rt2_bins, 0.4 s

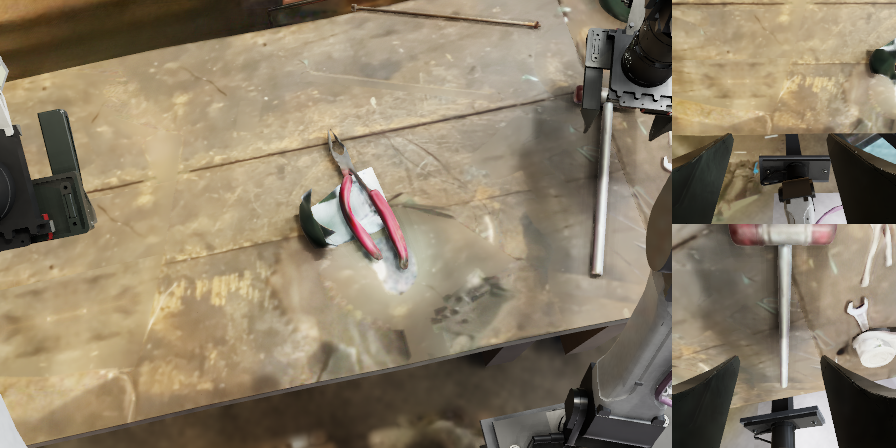R 349 -362 91, 11 -5 -99, -36 -93 1, 76. L 273 274 307, 48 -1 -88, -1 -100 1, 87. Camera 3 10 856, 36 0 -93, -18 -98 -7

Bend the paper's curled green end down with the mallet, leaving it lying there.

0 128 128 128 128 128 128 32 128 128 128 128 128 128 0
